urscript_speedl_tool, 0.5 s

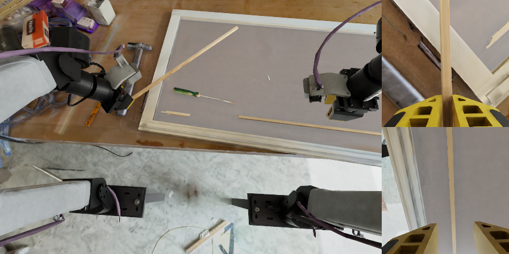R 334 419 206, -1 100 -1, 15 1 99, 32. L -206 464 269, 35 90 25, 65 -5 -76, 9. Camera 545, -4 93 35, 100 4 0

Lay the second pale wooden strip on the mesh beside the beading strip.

speedl(in_tool([0.000, 0.000, 0.001, 0.00, 0.00, 0.00]), a=5) # right
rq_move(169) # right
speedl(in_tool([0.120, 0.063, 0.059, -0.18, 0.00, 0.36]), a=5) # left
rq_move(255) # left
